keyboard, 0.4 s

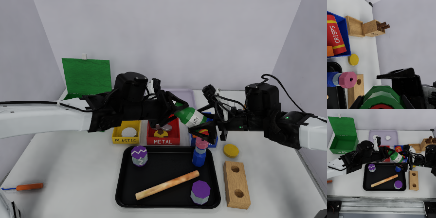R 101 427 436, -88 34 33, -37 -8 -93, 83. L 54 406 464, 84 35 42, 44 -89 -15, 43. Camera 677, 1 66 75, 100 -1 0

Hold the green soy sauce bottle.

R> a20 f10 w5 k1 q1 L> x43
